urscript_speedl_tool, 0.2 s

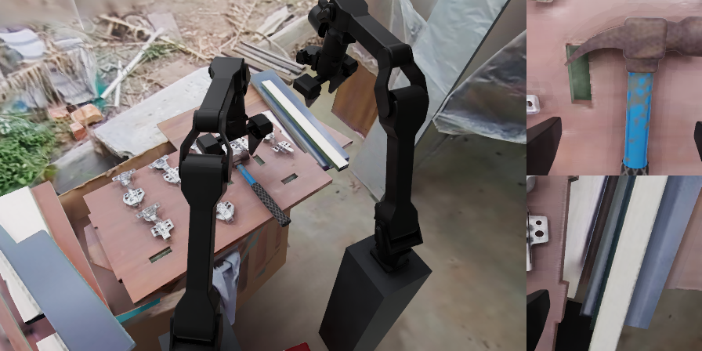R 151 530 786, -9 98 15, 74 -3 68, 86. L -67 617 645, 3 100 -2, 85 -1 53, 72. Camera 725, 0 73 68, 100 0 0

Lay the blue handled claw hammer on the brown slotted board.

speedl(in_tool([0.000, 0.000, 0.000, 0.00, 0.00, 0.00]), a=5) # right
rq_move(0) # right
speedl(in_tool([-0.024, 0.022, 0.054, 0.00, 0.00, 0.05]), a=5) # left
rq_move(116) # left
